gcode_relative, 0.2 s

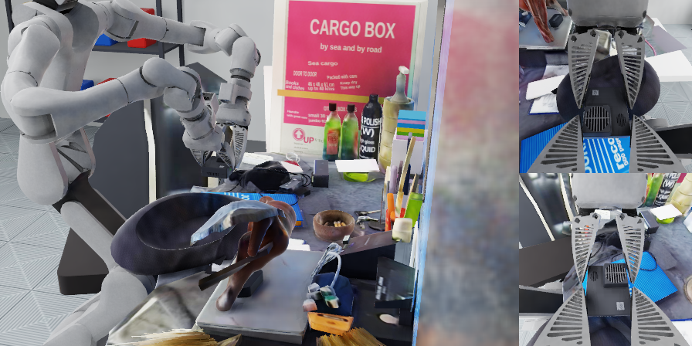R 435 -49 185, 2 61 -79, 100 -3 0, 77. L 435 -9 177, -4 -62 -79, -100 4 2, 83. Camera 976 -1603 836, -24 89 -38, 97 26 0

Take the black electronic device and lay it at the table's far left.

T1 G91 G1 X-1.5 Y0.4 Z0.2 A0.1 B0.5 C0.1 S89.6
T2 G91 G1 X2.4 Y0.1 Z1.0 A0.0 B-0.4 C0.0 S75.0
